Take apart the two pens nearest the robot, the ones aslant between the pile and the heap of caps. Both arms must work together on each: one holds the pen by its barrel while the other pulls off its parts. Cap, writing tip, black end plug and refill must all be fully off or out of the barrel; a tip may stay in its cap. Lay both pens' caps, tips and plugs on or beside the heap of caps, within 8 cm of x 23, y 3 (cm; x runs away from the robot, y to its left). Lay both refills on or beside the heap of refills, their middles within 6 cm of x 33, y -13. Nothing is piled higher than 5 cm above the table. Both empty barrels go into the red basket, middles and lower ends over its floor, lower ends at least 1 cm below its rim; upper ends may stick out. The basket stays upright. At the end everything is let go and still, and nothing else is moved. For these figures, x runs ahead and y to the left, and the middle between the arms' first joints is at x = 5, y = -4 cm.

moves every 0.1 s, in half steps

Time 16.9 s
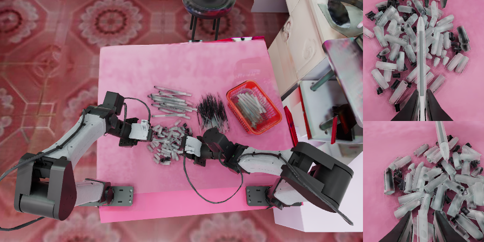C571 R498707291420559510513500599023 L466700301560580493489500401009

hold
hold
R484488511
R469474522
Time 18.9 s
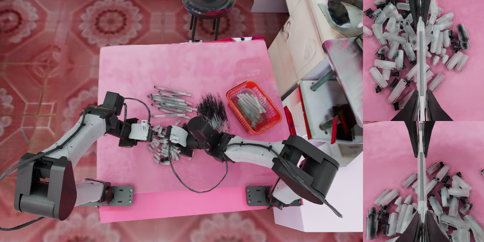C571 R486701298420559510512500599006 L466701301559581493489499401009

R523496496 L504496501
R532496494 L504496503
R546494493 L504496503
R555496489
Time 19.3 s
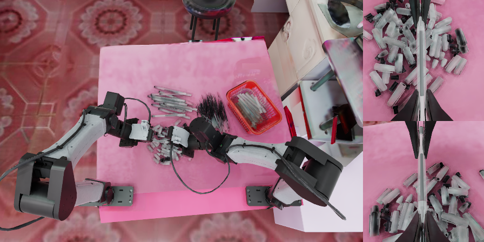C571 R487700298419557510512500599006 L467700301561579492488499401009

R556512495 L497502504
R553528498 L489506504501500506493
R551538502497500493495 L483510505502498511493
R548546503496500491495 L483510503500498512493
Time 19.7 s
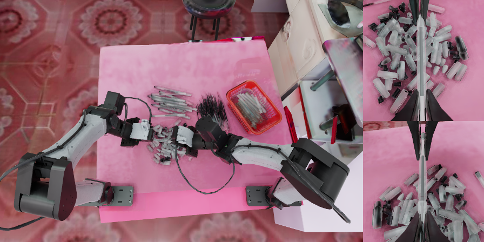C571 R491699298417555510511499599006 L468699301562578493488500401009

R544550505494502489495 L484510501500498512493
R526538505497498493495 L496502497
R518530502 L505496497
R517526505 L507494497497502493493
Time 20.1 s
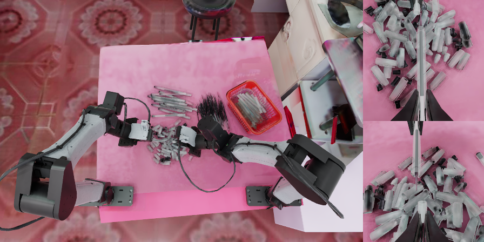C571 R494705299420559509513501599006 L466701302558582493489500401009

R515520507 L509494498497502493493
R511512504 L509496498499500494493
R510508502 L509494498499500494493
R510504500 L509494498499500494493
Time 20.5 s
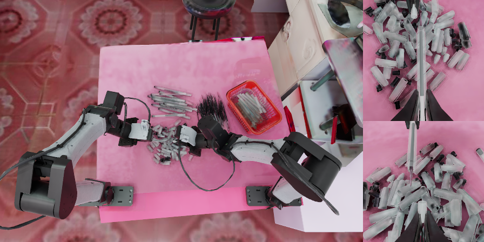C571 R494706300420559509513501599006 L466701301558581493489499401009

R510504500 L507496497
R512504500 L504496499
R512504500
R513506498
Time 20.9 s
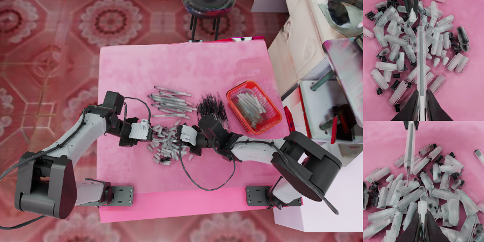C571 R494706300419558509512501599006 L467700301560580492488499401009

R509506496
R505502497
hold
hold
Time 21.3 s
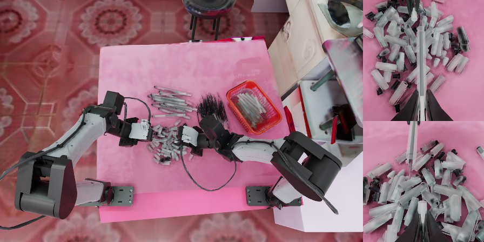C571 R495707300419558508511501599006 L467700301560580492488499401009

hold
R500500500500502500519
R500500500500502500519
R500500500500502500515
hold
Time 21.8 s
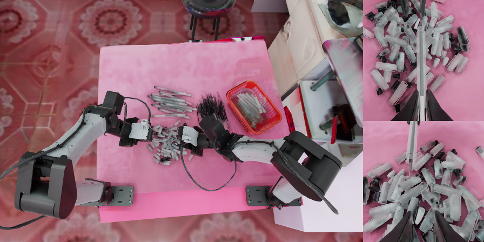C571 R495707300419558509511501599023 L467700301560580492488499401009

hold
hold
R487480493
R474462485
R466458487
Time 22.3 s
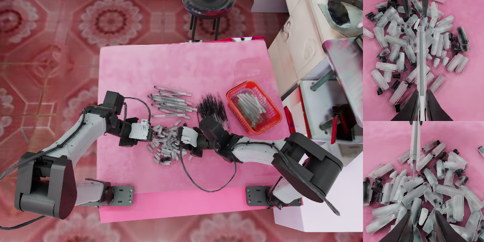C571 R494706298420559508511501599023 L467700301560580492488499401009

R461456492
R469466502
R481478504
R481484504
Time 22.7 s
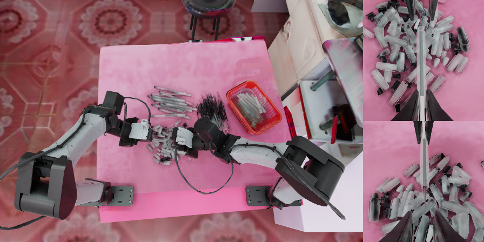C571 R490703297419558509511500599023 L467700301560580492488499401009

R478484506
R474484507
R473490505
R479496504
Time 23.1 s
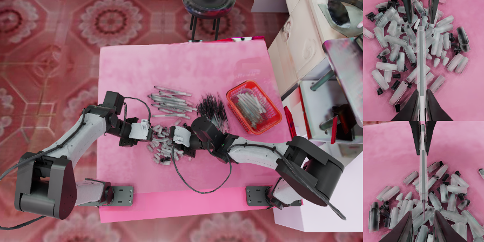C571 R488700298418557509511499599023 L467700301560580492488499401009

R485502503
R491504504
R491502504499502496495
R491500502499502496495
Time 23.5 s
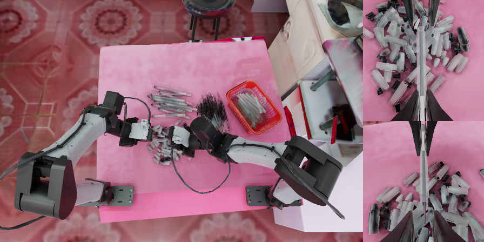C571 R487701298419558510511500599021 L467700301560580492488499401009

R491500502498502498495
R494502501498502498495
R498504500498500498495
R498504500498500498495
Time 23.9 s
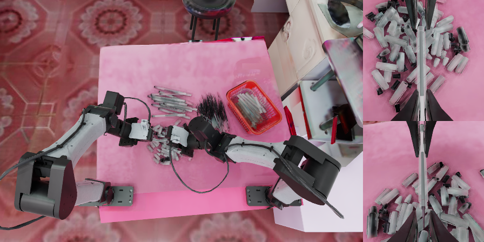C571 R486701298420559510512500599014 L467700301560580492488499401009

R498500500500500500495
R498498500500500500495
R500498500500500500495
R500498500500500500495
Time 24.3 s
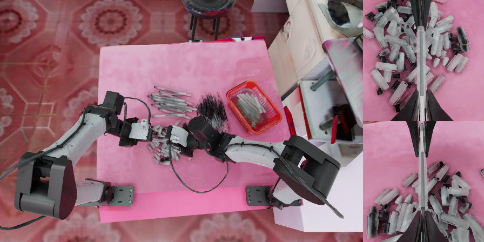C571 R486701298420559510512500599003 L467700301560580492488499401009

hold
hold
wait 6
R521498498 L487500502
R542498494 L473502503
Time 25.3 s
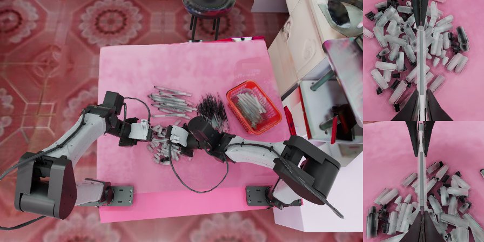C571 R487701298420559510512500599001 L466700301560580492489499401009

R563498492 L462502505
R576496487 L458502506
R573498484 L462502505
R564500484500494500500 L467502504
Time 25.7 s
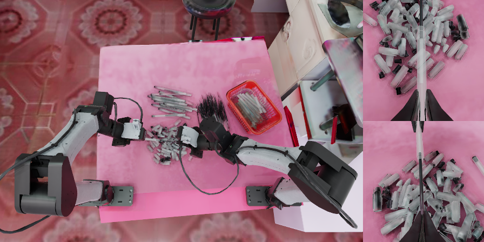C571 R496700298420559511514501599001 L460700302561579494491500400009

R556502485500494500500 L471504504
R542504486 L479504502
R536504485500494500500 L484504501497506504493
R531506486500494500500 L486502499498504502493
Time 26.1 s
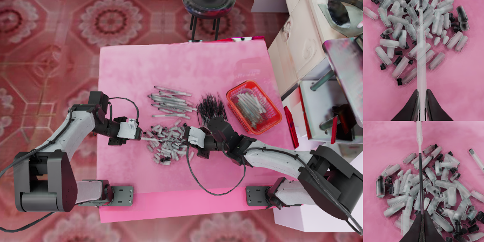C571 R501700297420559511514501599001 L457700303561579495490501401009

R533504486 L485502501
R531504488 L485502501
R531504486 L486502499496504501493
R531504486 L488502500494504501493
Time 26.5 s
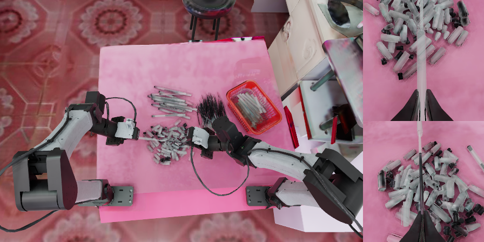C571 R504699297420559511514501599001 L454701303560580495490502401009

R529506487 L488502498494504501493
R523506488 L492500498494504501493
R516508489 L495500497496502501493
R514508489
